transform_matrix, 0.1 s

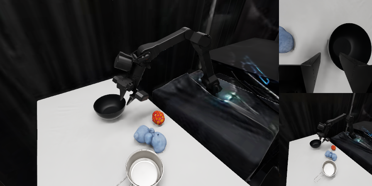R 479 -142 119, 44 -6 -90, 30 -93 21, 41. Camera 680 342 523, -42 -71 -57, -85 52 -2
matrix: 0.845 0.303 0.441 0.479 0.366 -0.929 -0.062 -0.142 0.391 0.214 -0.895 0.119; gripper: 0.041

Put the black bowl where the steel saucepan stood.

matrix: 0.844 0.303 0.442 0.477 0.366 -0.929 -0.063 -0.144 0.391 0.215 -0.895 0.117; gripper: 0.042
